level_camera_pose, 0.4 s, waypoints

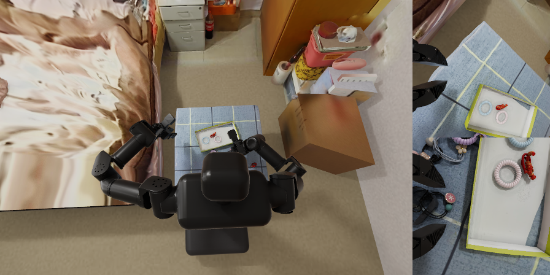R 185 1417 376, -7 98 16, 91 0 42, 64. L -222 1286 465, 34 90 28, 63 0 -78, 27. Camera 1440, -1 95 32, 100 1 0
R546854344493598516591500542064 L444822366534590528563500422027

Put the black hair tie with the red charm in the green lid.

R546857344493598516591500542037 L444822366534590528563501422028
